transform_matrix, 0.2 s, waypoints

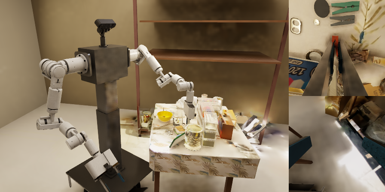R 513 -406 -54, 73 3 -68, 2 -100 -3, 94. L 548 309 15, 1 0 -100, 69 -73 0, 6. Base. Camera 1168 -974 761, -59 73 -34, 78 63 0
right matrix: 0.685 0.019 0.728 0.513 -0.005 -1.000 0.031 -0.406 0.728 -0.025 -0.685 -0.054; gripper: 0.094
left matrix: 0.727 0.687 0.006 0.548 0.687 -0.727 0.001 0.309 0.005 0.003 -1.000 0.015; gripper: 0.006
base: 0.000 0.000 0.000

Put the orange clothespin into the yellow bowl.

right matrix: 0.685 0.019 0.728 0.513 -0.004 -1.000 0.030 -0.406 0.728 -0.024 -0.685 -0.054
left matrix: 0.729 0.684 0.006 0.548 0.684 -0.729 0.001 0.308 0.005 0.004 -1.000 0.022; gripper: 0.002
